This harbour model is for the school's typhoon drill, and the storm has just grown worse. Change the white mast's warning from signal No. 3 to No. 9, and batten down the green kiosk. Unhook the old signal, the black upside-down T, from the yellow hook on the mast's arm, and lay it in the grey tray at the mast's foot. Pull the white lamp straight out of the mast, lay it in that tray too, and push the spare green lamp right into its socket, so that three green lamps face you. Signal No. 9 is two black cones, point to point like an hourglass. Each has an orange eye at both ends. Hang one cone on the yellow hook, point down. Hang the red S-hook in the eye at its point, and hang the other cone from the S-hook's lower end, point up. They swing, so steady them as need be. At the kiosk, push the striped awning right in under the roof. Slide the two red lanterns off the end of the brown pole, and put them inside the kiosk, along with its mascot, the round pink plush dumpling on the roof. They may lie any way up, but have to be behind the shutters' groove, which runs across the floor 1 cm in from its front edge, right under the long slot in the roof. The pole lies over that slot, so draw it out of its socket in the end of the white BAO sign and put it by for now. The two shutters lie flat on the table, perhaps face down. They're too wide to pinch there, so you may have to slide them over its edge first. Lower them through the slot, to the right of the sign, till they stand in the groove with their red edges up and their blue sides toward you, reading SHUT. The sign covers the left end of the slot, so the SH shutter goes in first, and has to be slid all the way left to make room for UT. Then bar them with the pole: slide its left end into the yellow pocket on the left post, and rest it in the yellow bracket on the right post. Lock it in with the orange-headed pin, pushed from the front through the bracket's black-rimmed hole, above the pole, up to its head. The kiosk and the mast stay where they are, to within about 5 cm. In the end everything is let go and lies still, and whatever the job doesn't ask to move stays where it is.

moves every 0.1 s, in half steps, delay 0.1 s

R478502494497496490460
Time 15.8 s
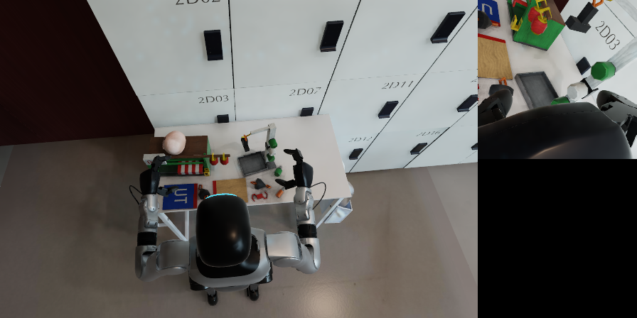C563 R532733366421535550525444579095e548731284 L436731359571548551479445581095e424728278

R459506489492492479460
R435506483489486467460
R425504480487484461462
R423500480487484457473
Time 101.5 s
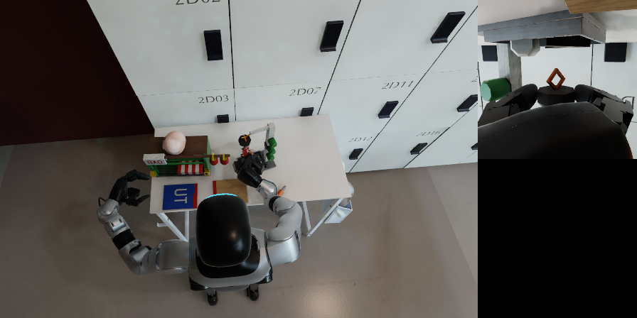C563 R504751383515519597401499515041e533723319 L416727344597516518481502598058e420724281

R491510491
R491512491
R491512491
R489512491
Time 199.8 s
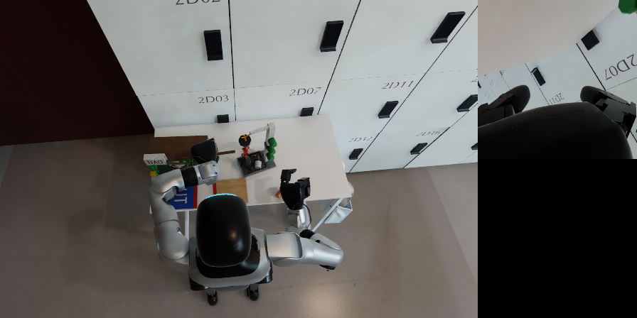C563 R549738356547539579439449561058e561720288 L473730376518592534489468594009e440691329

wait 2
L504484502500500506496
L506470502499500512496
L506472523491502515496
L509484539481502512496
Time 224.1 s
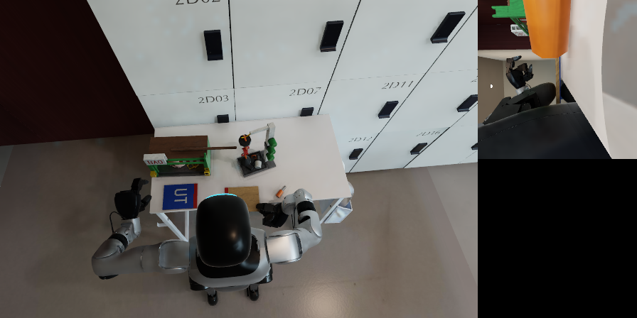C563 R510769337403501522501600498004e550725304 L413737345533561572499424565046e407698279

hold
hold
hold
R501492492 L526496496506510502481
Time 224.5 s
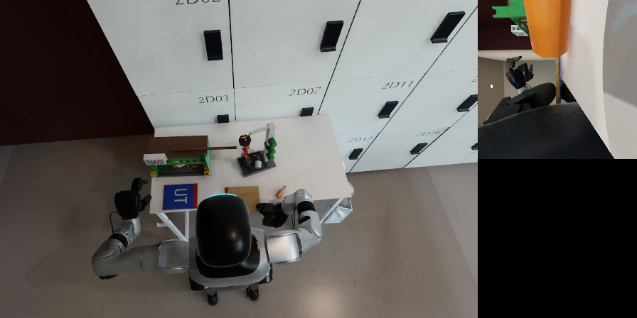C563 R510769337403501522500600498004e551725303 L413737345533561572499424565046e407698279

R501484484 L553492492512520505481
R501474484503498508500 L573484488515528507488
R499468488507496517500 L580480482515530509495
R499474490507494517500 L572482482511526509500
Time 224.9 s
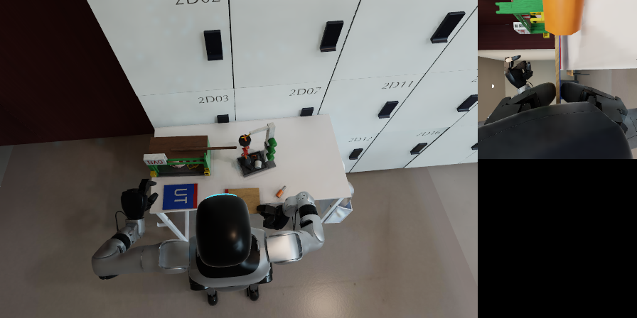C563 R511766334403497522496600500004e552725301 L424734343541557572511419558032e407698279

R499474488508492521500 L570478482513524509500
R499470488510490525500e522478504 L572476480513526509500e501502488
R499474486508488523500e522476506 L568476481513526507500e501504486
R493472493508488525500 L567466485515526507500
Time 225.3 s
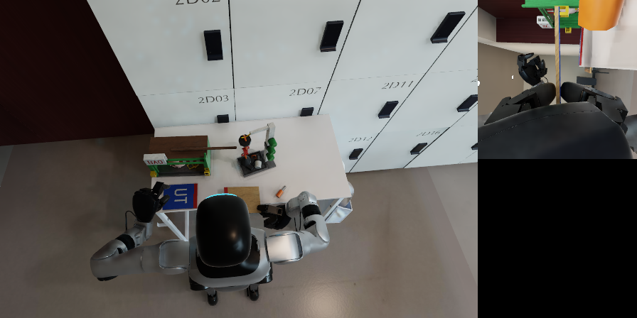C563 R511760333403483517483598505004e555722301 L435731339548555569523417550032e407697278

R488466503508486529500 L573462486517528507500
R491468507508488527500 L568468481513526507500
R495468510504488522500 L568470477513526507500
R497466514502490520500 L570466474515528509500
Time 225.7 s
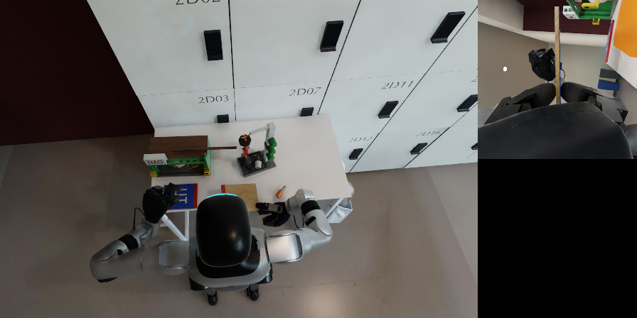C563 R509754333407465509465594507004e556720304 L446726336556551565534414539032e407697277

R499466516503492516500 L568468475513526507500
R499470514503492514500 L568470473513526507500e502510496
R499470514503494514500 L573472472515528507500e502516496
R499474514501494510500 L566472475515526507500
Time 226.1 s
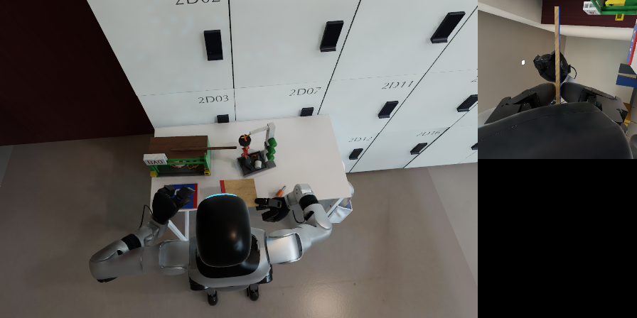C563 R508748336410456504456590506004e556718308 L456722333562550560542414528032e407697278

R499476512501496510500e500482520 L568476479515530507500
R499478512501496508500 L570482482514530505500
R499480510501498510500 L562490483512526505500
R497484508501498508500 L553500490508524505500
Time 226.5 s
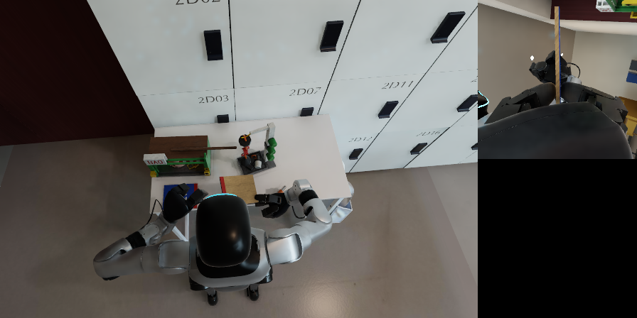C563 R508744338413450500450586506004e555715311 L469717330570547554550414510032e408702280

R499488508502498506500 L544506498508520505500
R499490508 L538508499506518502500
R501492508502498502500 L530510498504516502500
R500492506 L528508498502514502500
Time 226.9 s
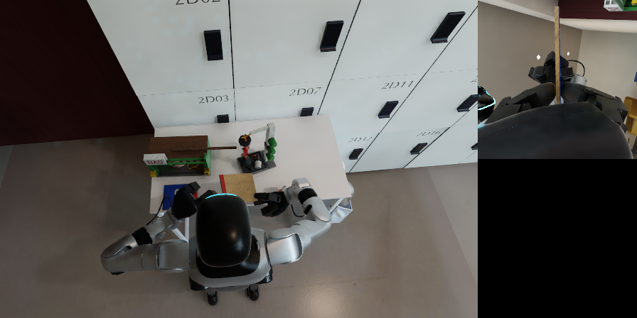C563 R508742338415447499447585505004e555715312 L475718330574547549553415501032e409707283

R500494506 L524506498502512502500
R500494506 L518504495502508500500
R500490506502498504500 L510500495
R499486508503498506500 L508498495
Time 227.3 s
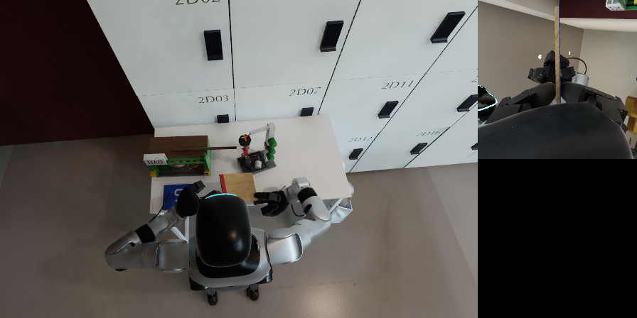C563 R507741338416446499446584504004e555714312 L477720331575547546555416497032e410709285

R499486508503498506500 L506496495
R499486508 L506496495
R499490508 L506496495
R500492506 L506496497
